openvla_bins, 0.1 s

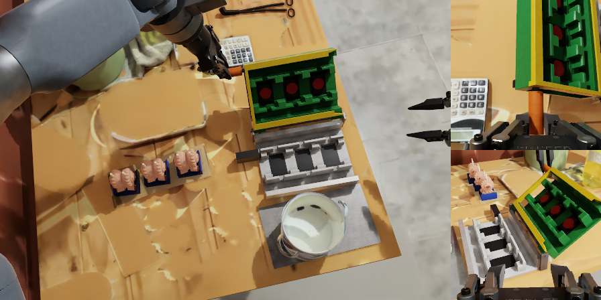R 345 -52 783, -80 5 60, 19 -92 33, 52. L 5 -156 866, 40 28 87, 15 92 -37, 17. Camera 868, -7 -35 -93

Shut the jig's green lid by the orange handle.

128 128 128 128 128 128 128 129 135 117 128 128 128 0
